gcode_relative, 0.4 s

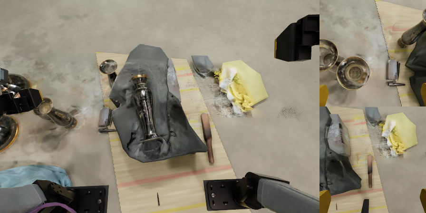R 268 -297 642, 47 -1 -88, 0 -100 1, 93. L 316 427 389, 66 -8 -75, 4 -99 15, 93. Camera 55 1 887, 39 -4 -92, -4 -100 2

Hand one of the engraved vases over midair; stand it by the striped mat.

T2 G91 G1 X-29.9 Y17.4 Z-64.1 A1.1 B-7.3 C-0.1 S93.0
